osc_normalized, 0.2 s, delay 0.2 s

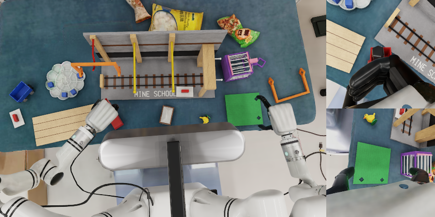R 292 -376 149, 34 39 -85, 91 8 40, 105, tips -2 71 141, -9 166 143, -18 70 92, -34 75 80, -51 77 69. L 361 208 115, 30 1 -95, 52 -84 15, 41, tips -1 94 123, 17 130 147, 20 69 88, 37 74 78, 53 78 69. Camera 193 3 1127, 15 -1 -99, -10 -100 0

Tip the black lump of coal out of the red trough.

[0.000, 0.000, 0.000, 0.000, 0.000, 0.000, -1.00, 0.000, 0.000, 0.000, 0.000, 0.000, 0.000, 0.000, 0.000, 0.000, 0.000, 0.000, 0.000, 0.000, 0.000, 0.000, 0.060, 0.089, -0.001, -0.058, 0.131, 0.226, 1.00, 0.000, 0.000, 0.000, 0.000, 0.000, 0.000, 0.000, 0.000, 0.000, 0.000, 0.000, 0.000, 0.000, 0.000, 0.000]
